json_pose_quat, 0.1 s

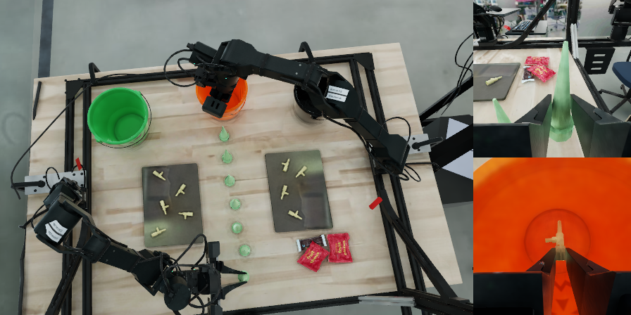R 258 -2 79, 9 18 -98, 87 -49 0, 9. L -266 -1 102, -6 -96 -27, -100 6 0, 17. Camera -194 -6 1035, 25 -2 -97, -11 -99 -1
{"right": {"position": [0.258, -0.002, 0.079], "rotation": [0.052, -0.858, -0.504, -0.086], "gripper": 0.009}, "left": {"position": [-0.266, -0.001, 0.102], "rotation": [0.441, 0.546, -0.578, 0.415], "gripper": 0.017}}

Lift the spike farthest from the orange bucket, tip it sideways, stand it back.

{"right": {"position": [0.259, 0.000, 0.065], "rotation": [0.046, -0.859, -0.505, -0.074], "gripper": 0.000}, "left": {"rotation": [0.441, 0.547, -0.577, 0.416], "gripper": 0.000}}
